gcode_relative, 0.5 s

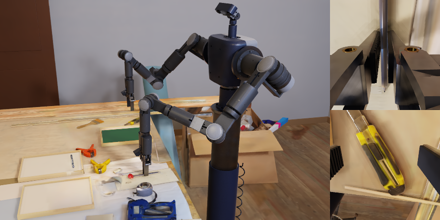R 458 -411 95, -1 2 -100, 0 -100 -2, 74. L 568 257 21, 0 -1 -100, 2 -100 1, 7. Camera 992 1673 868, -32 -88 -34, -94 35 0

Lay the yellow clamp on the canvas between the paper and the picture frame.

T2 G91 G1 X0.5 Y0.9 Z-2.1 A0.0 B0.3 C-0.1 S29.9
